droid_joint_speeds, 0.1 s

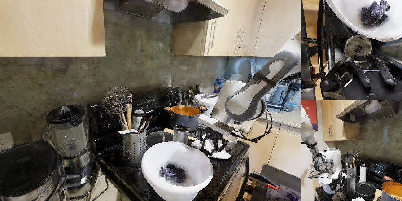R joints 32 -9 -30 -163 15 163 78, 402 35 104, 11 16 -98, 99 -2 11, 39. Camera 192 677 548, 64 -71 -31, -74 -68 3

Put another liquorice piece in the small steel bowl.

[0.28, 0.36, -0.01, 0.12, 1.43, 0.14, -1.03, 1.00]
